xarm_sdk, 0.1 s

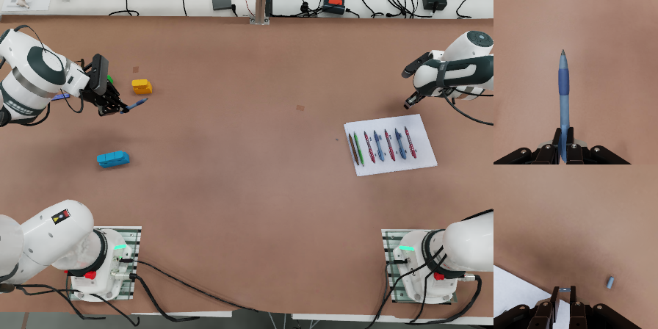R 538 -567 47, 1 2 -100, 59 -81 -1, 16. L 447 459 170, -2 -48 -88, -99 -13 9, 10. Camera -38 56 1038, 32 0 -95, 0 -100 0
right.set_servo_cartesian([537.9, -567.3, 46.8, -179.3, -1.0, 36.1])
right.set_gripper_position(155)
left.set_servo_cartesian([447.5, 458.9, 170.4, 174.0, -28.4, -79.6])
left.set_gripper_position(95)

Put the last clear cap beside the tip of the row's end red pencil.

right.set_servo_cartesian([508.2, -574.7, 48.7, -179.7, 0.1, 50.6])
right.set_gripper_position(0)
left.set_servo_cartesian([444.3, 406.7, 165.8, 167.9, -33.1, -69.5])
left.set_gripper_position(0)
